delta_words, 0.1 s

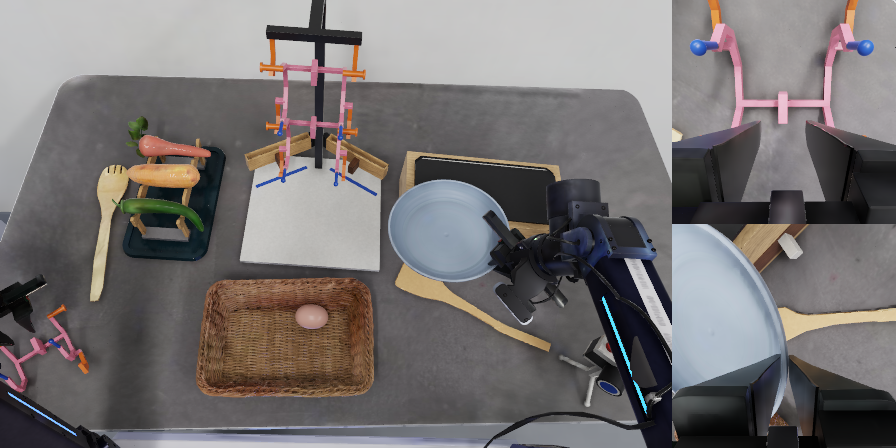R 277 685 306, -24 93 29, 66 38 -65, 7. L -488 794 216, 14 98 -18, -80 0 -60, 30. Camera 860, 3 88 48, 100 -4 0

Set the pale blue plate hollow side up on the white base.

R left 54 up 5 near 43 tipnear 3 ccw 5 tipleft 4 close 7 L right 0 close 1
